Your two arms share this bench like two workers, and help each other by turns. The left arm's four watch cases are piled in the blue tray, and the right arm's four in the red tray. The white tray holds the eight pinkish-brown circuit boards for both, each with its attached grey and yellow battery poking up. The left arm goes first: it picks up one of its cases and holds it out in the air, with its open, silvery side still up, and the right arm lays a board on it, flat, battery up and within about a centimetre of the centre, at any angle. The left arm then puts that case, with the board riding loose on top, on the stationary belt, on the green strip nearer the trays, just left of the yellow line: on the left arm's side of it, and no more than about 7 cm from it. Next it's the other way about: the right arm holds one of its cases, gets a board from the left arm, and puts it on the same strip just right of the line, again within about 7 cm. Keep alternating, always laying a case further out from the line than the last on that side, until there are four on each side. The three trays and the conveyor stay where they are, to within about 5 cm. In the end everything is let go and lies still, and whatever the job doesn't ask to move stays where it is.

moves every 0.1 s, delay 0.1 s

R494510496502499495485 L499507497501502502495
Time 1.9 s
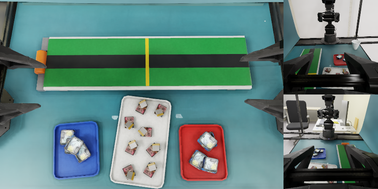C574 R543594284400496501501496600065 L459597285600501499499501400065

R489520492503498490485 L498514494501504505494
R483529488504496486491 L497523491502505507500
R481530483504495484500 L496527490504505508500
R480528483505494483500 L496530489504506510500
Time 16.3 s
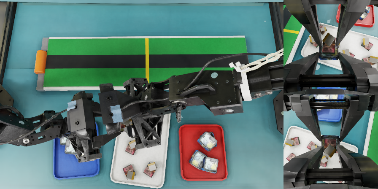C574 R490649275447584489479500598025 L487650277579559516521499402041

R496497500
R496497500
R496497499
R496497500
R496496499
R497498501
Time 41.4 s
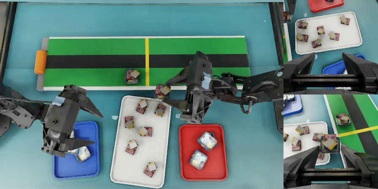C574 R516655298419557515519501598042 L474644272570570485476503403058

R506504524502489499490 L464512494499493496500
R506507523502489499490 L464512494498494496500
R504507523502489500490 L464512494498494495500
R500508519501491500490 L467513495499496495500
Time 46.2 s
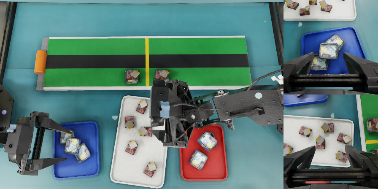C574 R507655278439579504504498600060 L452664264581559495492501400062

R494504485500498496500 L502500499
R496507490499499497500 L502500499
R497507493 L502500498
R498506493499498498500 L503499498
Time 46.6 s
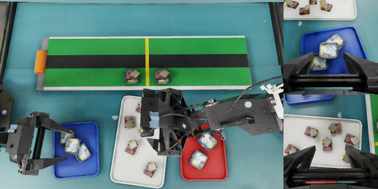C574 R505657275443582503504499600060 L452665264581559495493501400062

R498506493 L502499499
R498505494 L502499498
R498505494500499499500 L503499499
R498503495 L503499498
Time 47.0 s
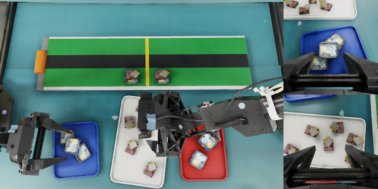C574 R505660274444583502503500600060 L452665264581559495492502400062

R499500495 L502499499
R499498495 L502498499
R499498496
R499498496
R500498496
R500498497
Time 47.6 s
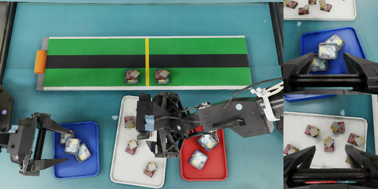C574 R505661273445583502503500600060 L453665264581559494493501400062

R499498497
hold
hold
hold
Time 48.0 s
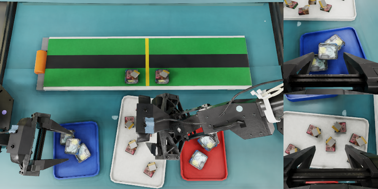C574 R505660272445584502502500600060 L453665264581559494493500400062

hold
R499502500499500500485 L500500500500500501460
R500505500500500500485 L500500500500500501460
R499508501500500500491 L500501501501499501460
R501512501 L500501501501499500460
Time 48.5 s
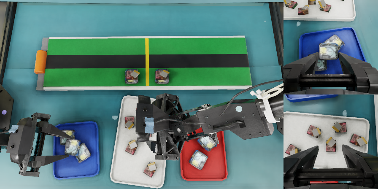C574 R505661272445583501503500600046 L453665264581559494493500400042

R502514501 L500500501501500500460
R502514501500501499500 L499501500501501500460
R503515501 L502487500499503500490
R504515501 L503474501497505499490
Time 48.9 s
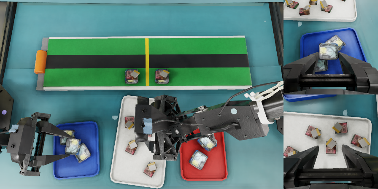C574 R504664272444583501504501600045 L453664264581559494493500400042

R504512500 L517472509497500499490
R505512501 L527480515500497500490
R506512500 L535484517501495500490
R507512501 L539486516501495500490
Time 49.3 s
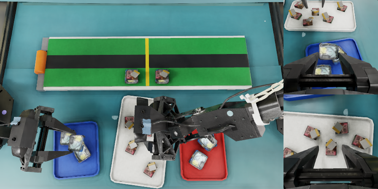C574 R503666272444583502504501600045 L459656266581558493492499400042

R506511501 L540489516501495500490
R506510501 L538493515501496500490
R506510500 L528495512
R506508501 L524495510
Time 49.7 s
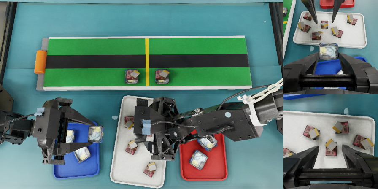C574 R503668272444583502504501600045 L472653271581559498497500400042

R507508500 L522496509500498500490
R506508501 L521495509
R507509500 L519496508
R507508500 L516496507
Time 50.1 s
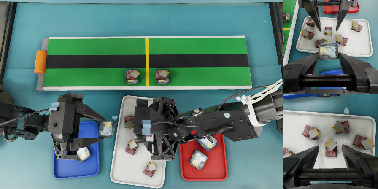C574 R503668272444583502504501600045 L478652274581559499498501400042

R506507501 L514496506
R507507500 L511496505
R506507500 L511496505
R507507500 L511496505499498499490
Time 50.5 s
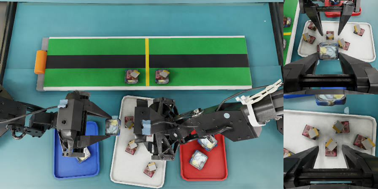C574 R503669272444583502504501600045 L482651275581559499498502400042

R505505500 L511497506
R503503500 L509497505
R501502500 L506497504
L504498503
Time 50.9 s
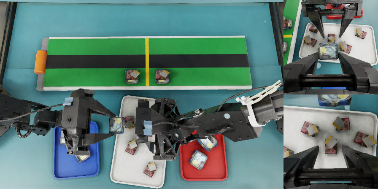C574 R504670272445584502503500600045 L484651276581559500498501400042

L503498502
L503498502
L503497502
L502497502
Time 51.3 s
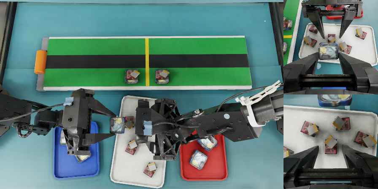C574 R504671272445584502503500600045 L484651276581559500499501400042

L502498502
hold
hold
hold
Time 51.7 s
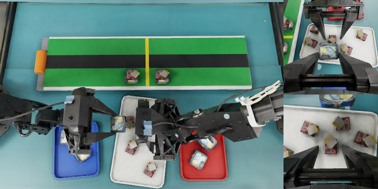C574 R505671272445584502503500600045 L485651277581558500500501400042

hold
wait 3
R500499501500500500460
R500500500500500500460
R500500500501500500468
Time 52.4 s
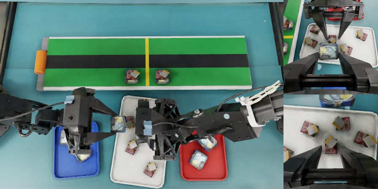C574 R505671272445584502504500600032 L485651277581558500500501400042

R501500500501500500476
R501500500500500500476
R500499501500500500476
hold
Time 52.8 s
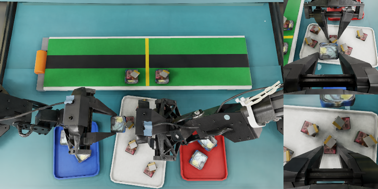C574 R505671272445584502504500600025 L485651277581558500500501400042

hold
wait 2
R500489500
R500477500
R497459502
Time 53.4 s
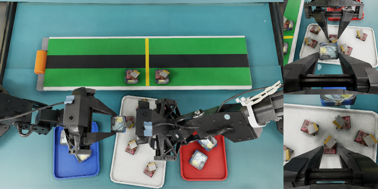C574 R505670272447585502503499600025 L485651277581558500500501400042

R493446503
R487438504499500503490
R484436506498500503490
R473450508498501503490
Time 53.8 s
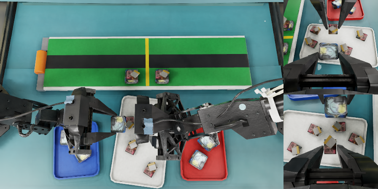C574 R506658272447585502501498600025 L485651277581558500500501400042

R464464508498502503490
R464476506499501503490
R469491504
R473498504
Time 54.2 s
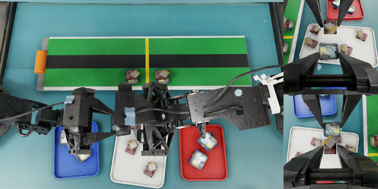C574 R496645274446584501500499600025 L485651277581558500500501400042

R477501504
R479501505
R482499505
R487499503
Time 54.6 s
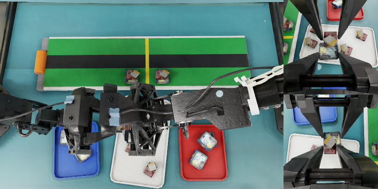C574 R490646274446584501500499600025 L485651277581558500500501400042

R491500504
R492502504
R493503504
R494502504
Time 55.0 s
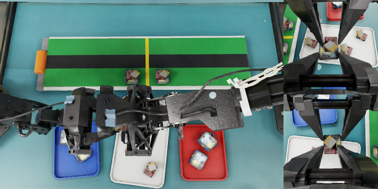C574 R488649274446584500500499600025 L485651277581558500500501400042

R494500504
R495498505
R496497505
R496496505
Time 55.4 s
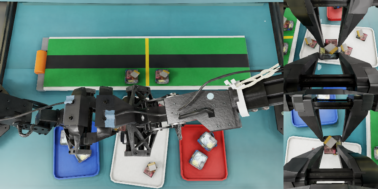C574 R488650273446584500500500600025 L485651277581558500500501400042

R496497505
R497497504
R497497502
R497498500
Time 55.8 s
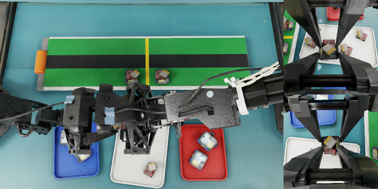C574 R488649275446584501501500600025 L485651277581558500500501400042

R498498499
hold
hold
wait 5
R500500500500500500533
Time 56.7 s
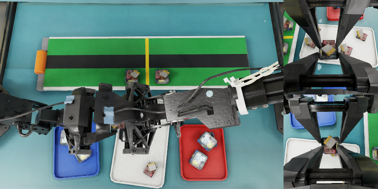C574 R487649275445584501501500600025 L485651277581558500500501400042

R499499500500500500533
R499500500500500500527
R500500500500500500508
hold
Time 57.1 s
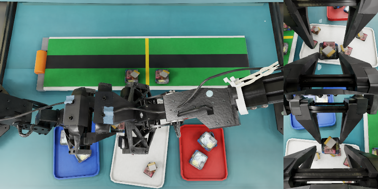C574 R487649275445583501501500600056 L485651277581558500500501400042

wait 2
R512494500
R522487498
R533485495499493501500
R538486491497486503500
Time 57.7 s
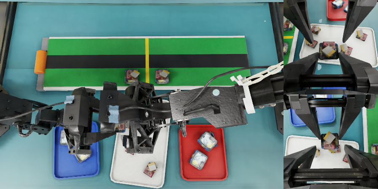C574 R489648275445584501501500600056 L485651277581558500500501400042

R540495488496482505500 L498500508502496503490
R539501488495483505500 L496500516505492507490
R538504488496484505500 L494499525502494512490
R538506487496484504500 L495497529497496514490
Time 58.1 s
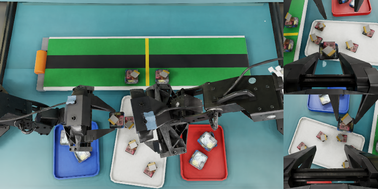C574 R502645270443581487479501598056 L484652280579562506502506400042

R538507486496483504500 L495495536493499510490
R538508487496483503500 L495494536490502506490
R538509487495484502500 L494496528492503502490
R527506491496491500500 L498495520493503496490
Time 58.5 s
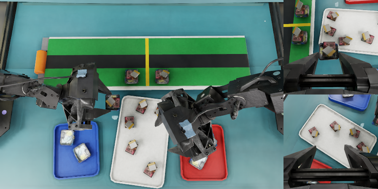C574 R516647265443577470453500588056 L480653293567574503501504400042

R515505496496498499500 L501493511494501492490
R520506493497493500500 L498495519492501489490
R531509489497485502500 L495496530494497486490
R538510486495482502500 L494496538497494484490
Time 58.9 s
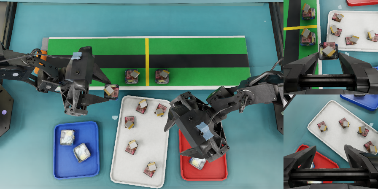C574 R522648262445575463444500583056 L480651300573569497495501400042

R540510485494482503500 L495506535498493488490
R539510485494483503500 L496513530498494493490
R528508489495489501500 L498512519499496496490
R524509490495490500500 L500513508
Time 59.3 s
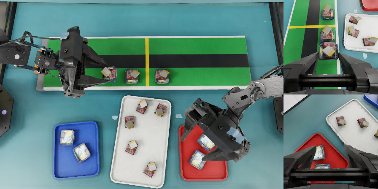C574 R533651258451571449427499568056 L478654313580560502502501400042

R524511491496490500500 L502514500
R523512492496490500500 L503514498
R521512492497492499500 L502512497
R515514495497495498500 L502509497
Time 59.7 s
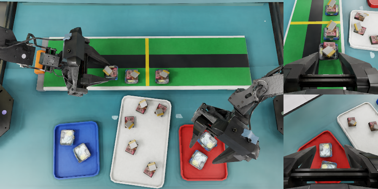C574 R539652255455568442419497559056 L478658315580560503503501400042

R511515496497497497500 L502505497
R509516497497498497500 L502504497
R508515498498498497500 L502503496
R509515497498498497500 L502503497
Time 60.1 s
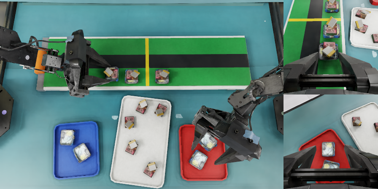C574 R541655255458567439416497555056 L478662315580560503504501400042

R508514497498498497500 L502503497
R508512497497499497500 L502501496
R508509498497500497500 L501501496
R508507498498500497500 L501501496
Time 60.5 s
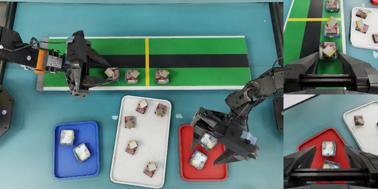C574 R541658254459567438415497553056 L479662315581559503504501400042

R508506498498500497500 L501500496
R508506498498500497500 L501501496
R508506498498500497500 L500501496
R506504498 L500501496
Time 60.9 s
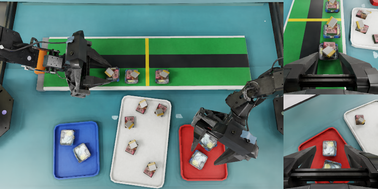C574 R541659254459567437415498553056 L479662315581559503504501400042

R504503499 L500500497
R503502499 L500500497
L500500497
L500501498
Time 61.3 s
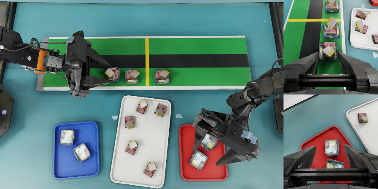C574 R543659254460567437415500553056 L479662315581558503504501400042

hold
L499501498
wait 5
R499501500 L500500501499500501520
R499503500 L500499501500500500520
R499504500 L495490501500500500517
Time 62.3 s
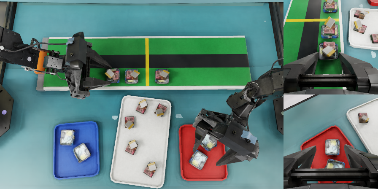C574 R543660254461567437415500553056 L479663314581559502502500400050

R499504500 L491478503
R499504501 L489466500499496500500
R498504500 L488461498499492502500
R499506501 L497472488497490507500
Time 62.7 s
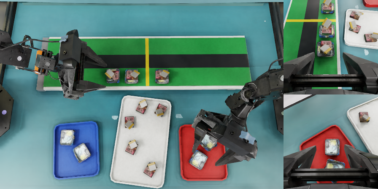C574 R543661254461567437415500553056 L475656312580560502504498400060

R499506500 L505485477495489512500
R498506501 L513493472496486513500
R498506501 L517493474499483511500
R499506500 L518492475501480508500
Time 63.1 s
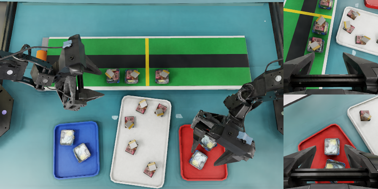C574 R542664254461567436415500553056 L475654303568573509520493402060

R498506501 L518492475502477506500
R499505500 L519493476505478502500
R499505500 L519493475506478500500
R498504500 L519494474506479497500
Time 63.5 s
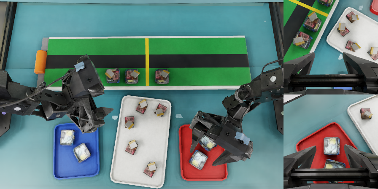C574 R542666254461567437415500553056 L479653292557578526546496411060

R499504500 L520494474506480495500
R499504500 L520494474505481494500
R498504500 L520493473503482495500
R498503500 L519493472501482497500
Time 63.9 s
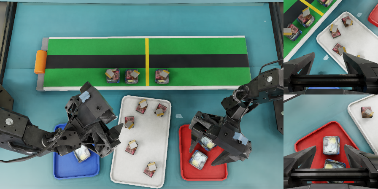C574 R542667254461567437415501553056 L484654282551574543565499424060

R498503501 L518493472499481499500
R498503500 L517494472498480501500
R498503500 L516493473498480501500
R498501500 L513493482499486500500
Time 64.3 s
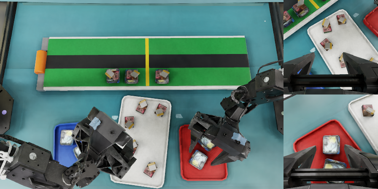C574 R542669254461567437415501553056 L488654272542575552578500438060

R498500500 L511495484499488500500
R498500500 L512496486498488499500
R497500500 L511497487499488499500
R498500500 L511496489499490499500
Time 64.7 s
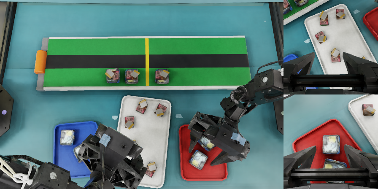C574 R542669254461567437415501553056 L491655265530577557587502452060

L508497494499493499500
R498500500 L507498498499495498500
R497500500 L506499501500496497500
R498500500 L507499500500496497500
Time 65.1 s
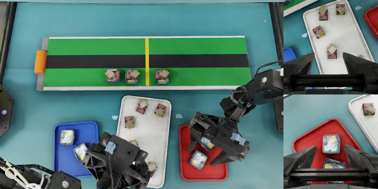C574 R542670254461567437415501553056 L492658262525578558590503457060

L507499501500497497500
R499501500 L507498501500497497500
L507494501500498497500
L506492501500498497500
